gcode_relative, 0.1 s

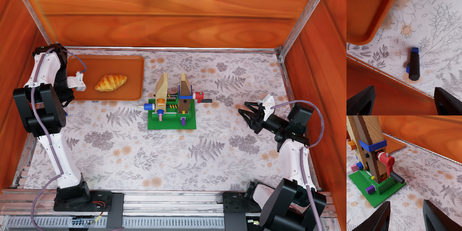R 296 -271 205, 67 69 -26, 72 -69 2, 36. L 384 444 98, -13 27 -95, -80 -60 -6, 59. Camera -146 5 957, 48 -2 -88, 0 -100 3

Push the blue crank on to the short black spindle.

T1 G91 G1 X-0.3 Y0.1 Z-0.5 A0.1 B0.1 C0.1 S37.0
T2 G91 G1 X-1.3 Y2.4 Z-3.8 A0.4 B0.5 C0.1 S60.2
